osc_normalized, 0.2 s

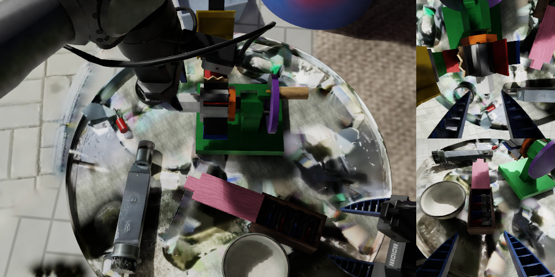R 288 -171 81, 26 72 -64, 94 -34 0, 74. L 498 94 141, 0 -19 -98, -100 8 -1, 48. Camera 126 34 797, 41 1 -91, 3 -100 0

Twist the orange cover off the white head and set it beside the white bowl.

[0.000, 0.000, 0.000, 0.000, 0.000, 0.000, -0.46, -0.003, -0.050, 0.032, -0.036, 0.025, 0.130, 0.06]
